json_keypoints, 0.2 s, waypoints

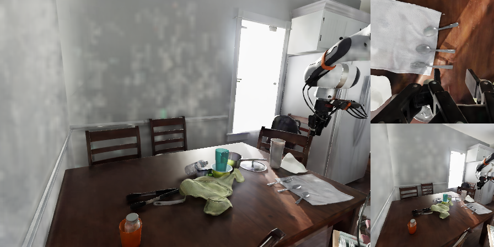R 514 213 351, 1 8 -100, -88 47 2, 39. Camera -576 183 574, 78 59 -21, 61 -79 3
{"arm": {"points": [512.6, 203.9, 470.4, 540.5, 199.0, 350.0, 488.2, 227.3, 351.5]}}

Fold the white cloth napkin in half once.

{"arm": {"points": [553.0, 196.0, 459.7, 581.5, 186.2, 339.7, 529.5, 216.1, 339.9]}}
